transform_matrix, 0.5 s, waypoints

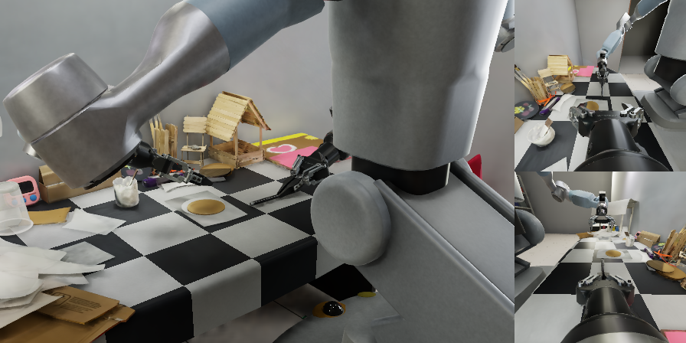R 331 -49 10, 0 92 -40, 100 0 0, 7. L 331 168 102, -1 -87 -50, -100 1 0, 103. Camera -520 735 484, 72 -61 -34, -64 -77 1
right matrix: -0.002 1.000 0.004 0.331 0.397 -0.003 0.918 -0.049 0.918 0.004 -0.397 0.010; gripper: 0.007
left matrix: 0.000 -1.000 -0.008 0.331 -0.501 0.007 -0.866 0.168 0.866 0.004 -0.501 0.102; gripper: 0.103

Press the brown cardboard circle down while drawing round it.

right matrix: -0.001 1.000 0.006 0.331 0.398 -0.006 0.917 -0.049 0.917 0.003 -0.398 0.008; gripper: 0.000
left matrix: 0.000 -1.000 -0.009 0.331 -0.501 0.007 -0.865 0.168 0.865 0.005 -0.501 0.102
